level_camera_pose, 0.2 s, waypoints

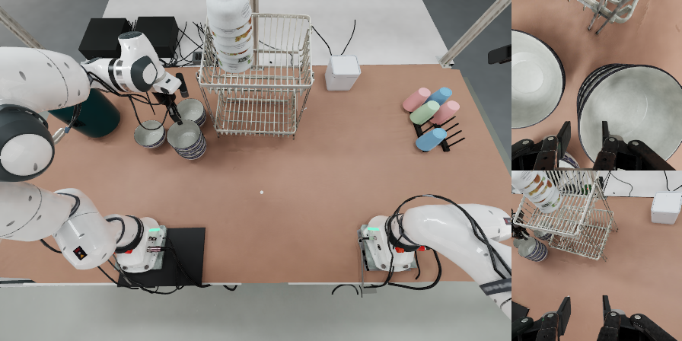R 422 255 305, -41 83 37, 90 30 33, 40. L -361 755 537, 6 98 -17, 36 -18 -92, 40. Camera 936, -1 93 36, 100 2 0
R605564326459583537590530533040 L410689384506598483536482408040

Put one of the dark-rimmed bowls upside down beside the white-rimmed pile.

L410693385506599485535483408040
